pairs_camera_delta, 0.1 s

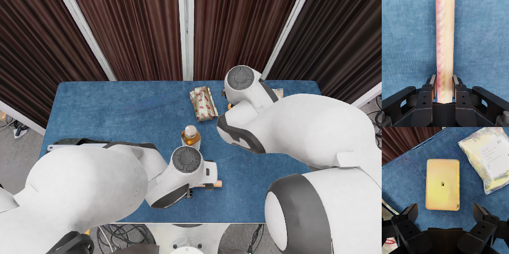R 192 -92 905, 20 11 97, 84 50 -22, 85. L -6 206 845, 1 39 92, -1 92 -39, 23. Camera 883, -1 -39 -92

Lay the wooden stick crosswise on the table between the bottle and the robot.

R: position x=+0 y=+0 z=+0 grip=+1 | L: position x=-1 y=+0 z=-1 rotation rx=+0.0 ry=+0.0 rz=+0.1 grip=+27
